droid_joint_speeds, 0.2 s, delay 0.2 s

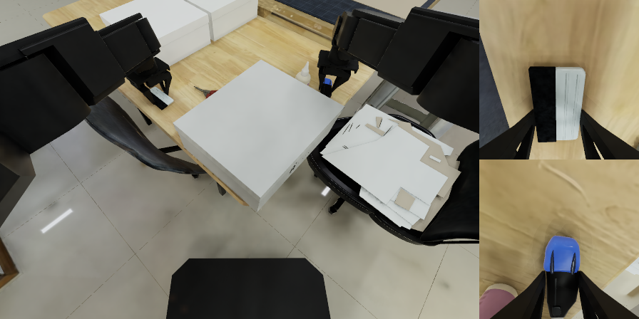R joints -70 14 82 -29 -87 -30 74, 730 -236 23, -4 1 -100, -27 -96 0, 35. L joints 67 -17 -73 35 91 61 -68, 703 271 14, -4 -2 -100, 73 -68 -2, 47. Torso joints 100. Base. Camera 218 26 473, 50 0 -87, 0 -100 -1

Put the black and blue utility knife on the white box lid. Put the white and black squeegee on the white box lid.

[-0.29, 0.17, 0.04, -0.42, 0.03, -0.23, 0.29, 0.79, 0.25, -0.19, -0.20, 0.46, 0.00, 0.27, -0.33, 0.66, 0.000, 0.000, 0.000, 0.00]
